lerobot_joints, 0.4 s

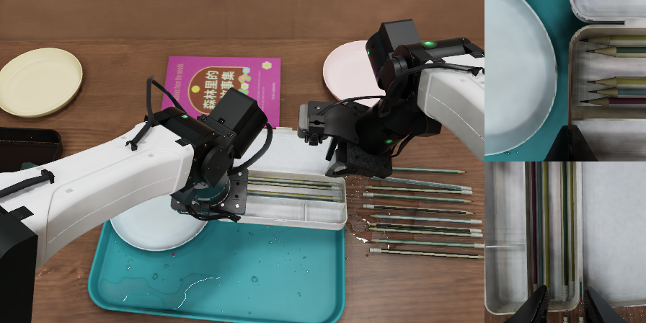R joints 10 107 84 -60 -23 -74, 357 -115 135, 3 41 -91, 100 -6 1, 25. L joints -35 103 70 -47 -8 -31, 313 63 91, 22 1 -97, -5 -100 -2, 2. Camera 1 -14 729, 52 5 -85, 4 -100 -4
{"right_j1.pos": 10.3, "right_j2.pos": 107.4, "right_j3.pos": 84.0, "right_j4.pos": -60.0, "right_j5.pos": -23.1, "right_j6.pos": -74.4, "right_grip.pos": 27, "left_j1.pos": -34.8, "left_j2.pos": 102.9, "left_j3.pos": 70.3, "left_j4.pos": -47.0, "left_j5.pos": -8.1, "left_j6.pos": -30.7, "left_grip.pos": 2}

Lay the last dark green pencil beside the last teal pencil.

{"right_j1.pos": 15.6, "right_j2.pos": 95.3, "right_j3.pos": 64.9, "right_j4.pos": -36.3, "right_j5.pos": -19.8, "right_j6.pos": -69.9, "right_grip.pos": 10, "left_j1.pos": -34.8, "left_j2.pos": 103.2, "left_j3.pos": 70.8, "left_j4.pos": -47.1, "left_j5.pos": -8.2, "left_j6.pos": -30.7, "left_grip.pos": 0}
